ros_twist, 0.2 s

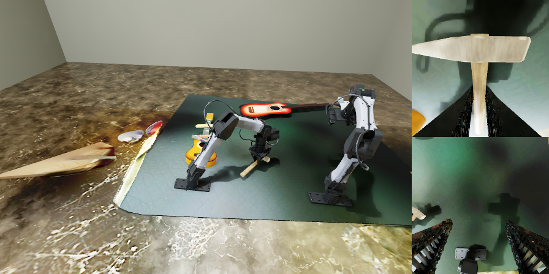R 275 -401 300, 47 -1 -88, 2 -100 2, 94. L 203 2 45, 0 1 -100, -60 -80 -1, 21. Camera -812 170 914, 81 11 -57, 14 -99 0

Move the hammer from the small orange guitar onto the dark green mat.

right_twist: {linear: {x: 0.000, y: 0.000, z: 0.000}, angular: {x: 0.00, y: 0.00, z: 0.00}}
right_gripper: {position: 0.094}
left_twist: {linear: {x: -0.002, y: -0.002, z: -0.045}, angular: {x: 0.00, y: -0.01, z: 0.01}}
left_gripper: {position: 0.000}
